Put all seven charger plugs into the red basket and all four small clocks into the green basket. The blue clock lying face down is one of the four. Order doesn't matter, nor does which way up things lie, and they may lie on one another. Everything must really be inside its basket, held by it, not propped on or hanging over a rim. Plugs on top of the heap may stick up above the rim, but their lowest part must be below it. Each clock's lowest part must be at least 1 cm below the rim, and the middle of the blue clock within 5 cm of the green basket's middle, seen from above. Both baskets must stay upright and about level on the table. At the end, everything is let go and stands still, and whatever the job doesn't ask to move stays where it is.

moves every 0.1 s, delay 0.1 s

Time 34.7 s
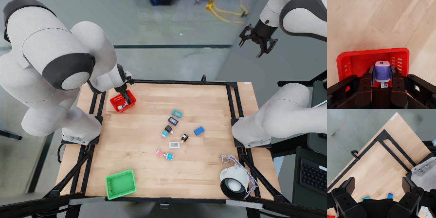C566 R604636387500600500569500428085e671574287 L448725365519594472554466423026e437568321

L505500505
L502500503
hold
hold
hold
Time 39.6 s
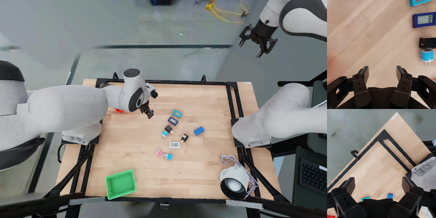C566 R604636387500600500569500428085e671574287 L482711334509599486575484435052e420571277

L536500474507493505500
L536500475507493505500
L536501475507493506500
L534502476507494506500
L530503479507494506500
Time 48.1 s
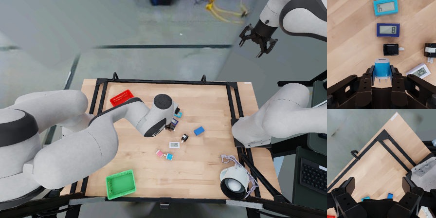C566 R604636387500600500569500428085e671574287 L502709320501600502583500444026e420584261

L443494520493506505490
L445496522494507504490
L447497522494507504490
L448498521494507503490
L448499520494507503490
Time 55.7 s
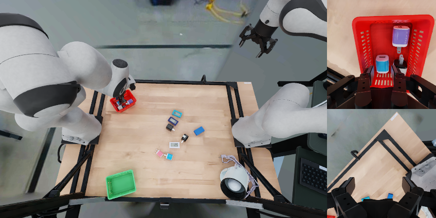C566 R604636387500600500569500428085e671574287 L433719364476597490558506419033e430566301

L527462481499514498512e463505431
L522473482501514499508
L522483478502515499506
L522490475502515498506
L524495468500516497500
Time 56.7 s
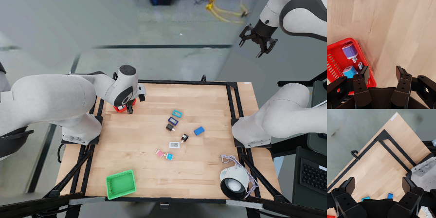C566 R604636387500600500569500428085e671574287 L454710343483598493525497403051e413567280

L529500462501518496500
L529500462501518496500
L530500462501518496500
L531501462501517495500e490502493
L532502462500517495500e493502495
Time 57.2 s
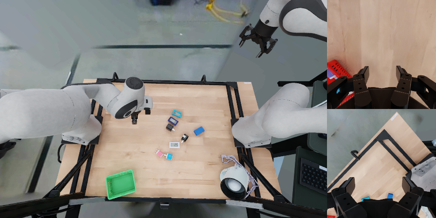C566 R604636387500600500569500428085e671574287 L464710328485599495503495400051e408568276

L532502462500517495500
L532502463501518495500
L532502463501518494500
L532502461501518494500
L532502460500517494500
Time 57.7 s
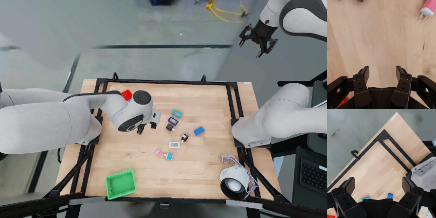C566 R604636387500600500569500428085e671574287 L476711314489599497480495402051e407569274

L533502460500517494500
L533502461500517494500
L534502462500517495500
L534501463500517495500
L534502464500516495500
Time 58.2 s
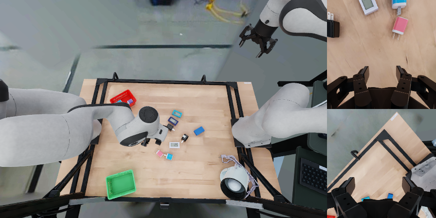C566 R604636387500600500569500428085e671574287 L486712298494600499459496409051e408570273

L532502468501515495500
L526502476501512496500
L522504482502510496500
L519506487503509497500
L517507490503508497500
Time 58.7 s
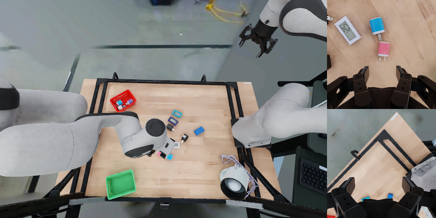C566 R604636387500600500569500428085e671574287 L494712287497600498445496417051e411572271

L515507492503507497500
L513506494503505497500
L512506496503504497500
L511507497503504497500
L510508498503504497500
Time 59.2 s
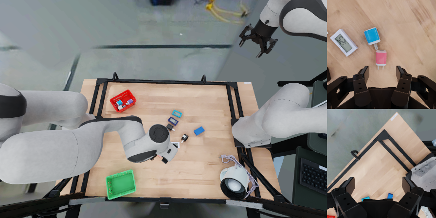C566 R604636387500600500569500428085e671574287 L498714284497600498439497421051e414575269

L510508498503504497500
L509507499503503497500
L508505500503502497500
L506503501503501497500
L505502502503500497500
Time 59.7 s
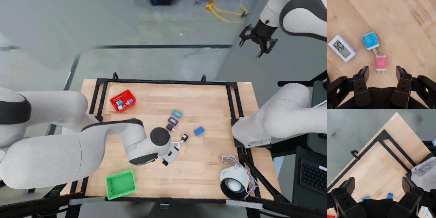C566 R604636387500600500569500428085e671574287 L499716282498600499436498423051e415576267

L505501502502500497500
L505501502502500498500e502501500
L503501502
L502501501
hold
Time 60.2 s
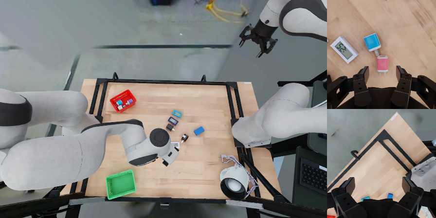C566 R604636387500600500569500428085e671574287 L500716283500600500436500423051e415576267

hold
hold
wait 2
L499508501
L499516501
L499516501
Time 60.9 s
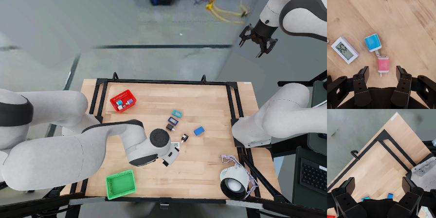C566 R604636387500600500569500428085e671574287 L500718283500600501436500423051e416577266

L500518500
L501517499
L502514499
L502513499
L503511500
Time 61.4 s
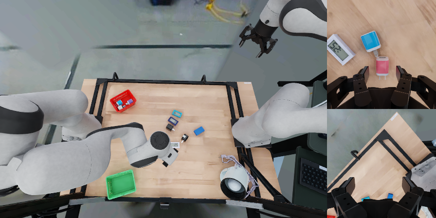C566 R604636387500600500569500428085e671574287 L499724283499600502437501422051e419580265

L503511499
L503508499
L502508499
L502508499
L502506499
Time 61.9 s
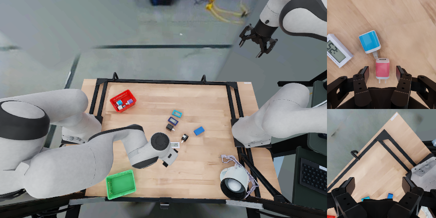C566 R604636387500600500569500428085e671574287 L499727283499600502437501422051e421582263

L502506500
L503505500
L503503499
L503502499
L502501499
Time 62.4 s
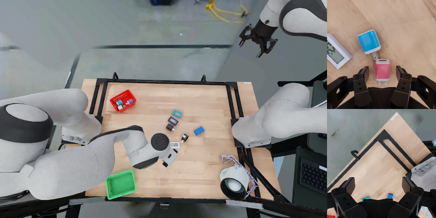C566 R604636387500600500569500428085e671574287 L499728283499600502437501422051e422584262

L502501499
L502501499499502498460
L502500499499502498460
L501500500500501499460
L500500500500501500462
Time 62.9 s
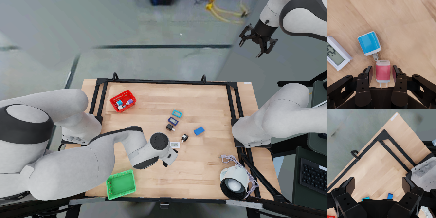C566 R604636387500600500569500428085e671574287 L500728283500600501436501423029e422584262

L500500500500500500471
L499500500500500500474
L499500500500500500474
L499500500500500500474
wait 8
L499482500
L499464500
L493447509500494501490
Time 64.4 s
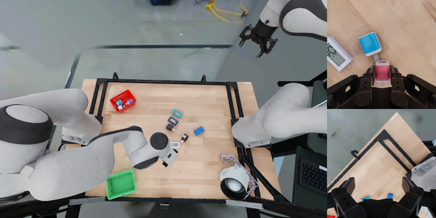C566 R604636387500600500569500428085e671574287 L501726284502600502435503424026e420582263

L484436515499486503490
L472447524498482504490
L464463531497480505490e474458546
L458482535497480506490e484467541
L458493538497480507490
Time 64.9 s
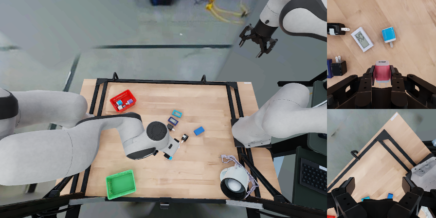C566 R604636387500600500569500428085e671574287 L498708294503600505449505414026e410573269

L460498538498480506490
L463500538499480505490
L464501537499481505490
L465501537500481504490
L466501537500480504490
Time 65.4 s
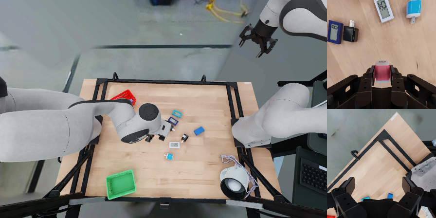C566 R604636387500600500569500428085e671574287 L488707310499600505470504405026e408569275

L467501537500480504490
L467502537500480504490
L467502537500480503490
L467502538501480503490
L468501539501480503490
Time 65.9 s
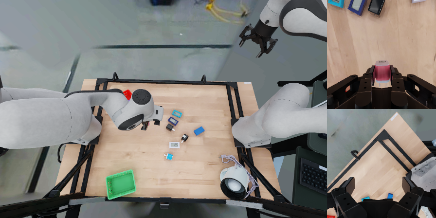C566 R604636387500600500569500428085e671574287 L478707326496600505491505401026e408568276

L468501540501479503490
L469501541501479503490
L468502541501479503490e512505496
L468502540501479503490e515506496
L467502539501479503490
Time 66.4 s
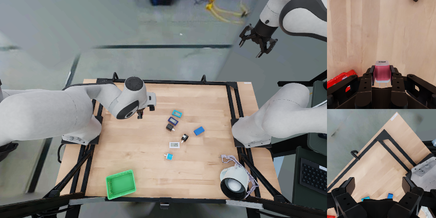C566 R604636387500600500569500428085e671574287 L469707342494600507513508401026e410569276

L467502539501479503490
L466502538501479503490
L466502537500479502490
L466502536500479502490
L467502536501479501490e524504509
